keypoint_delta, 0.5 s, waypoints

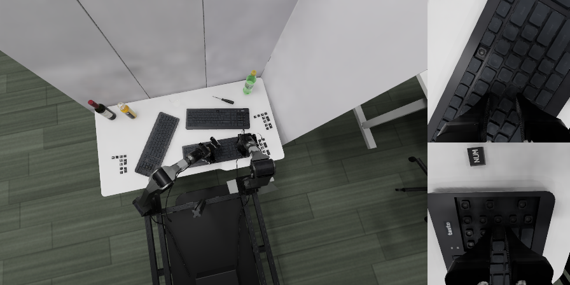R 171 1204 218, 1 100 -2, 18 -2 -98, 15. L -32 1204 189, 12 99 11, 66 0 -75, 33. Camera 1230, 0 98 21, 100 0 0

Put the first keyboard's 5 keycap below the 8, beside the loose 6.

R501483495499499506497502515 L499512498494500499499500492
